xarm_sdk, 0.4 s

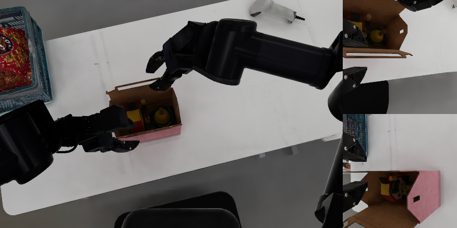R 478 -40 273, 2 54 -84, -100 3 0, 35. L 333 53 274, -1 -55 -83, -100 3 -1, 36. Camera 140 -7 1170, 24 -6 -97, -25 -97 0
right.set_servo_cartesian([478.3, -40.3, 273.0, -179.9, 32.7, -91.9])
right.set_gripper_position(313)
left.set_servo_cartesian([333.5, 53.4, 273.5, -179.6, -33.5, -92.0])
left.set_gripper_position(322)

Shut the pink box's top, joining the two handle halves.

right.set_servo_cartesian([477.8, -40.7, 258.9, -180.5, 32.7, -92.2])
right.set_gripper_position(0)
left.set_servo_cartesian([332.5, 54.3, 258.7, -180.1, -33.2, -91.8])
left.set_gripper_position(0)
